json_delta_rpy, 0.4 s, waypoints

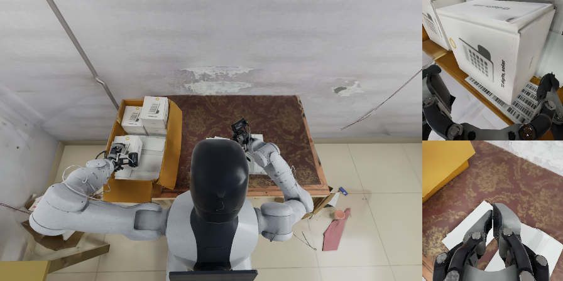R 458 -122 299, 75 52 -42, 57 -82 0, 0. L 359 466 221, 66 -5 -75, -75 5 -66, 119. Camera -110 22 1267, 47 -3 -88, -2 -100 2

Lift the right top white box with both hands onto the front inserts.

{"right": {"position": {"x": 0.0, "y": -0.2, "z": 0.0}, "rotation": {"roll": -0.1, "pitch": 0.0, "yaw": 0.0}}, "left": {"position": {"x": 9.3, "y": -2.7, "z": 63.1}, "rotation": {"roll": -4.2, "pitch": 0.3, "yaw": 4.8}, "grip": 0.92}}
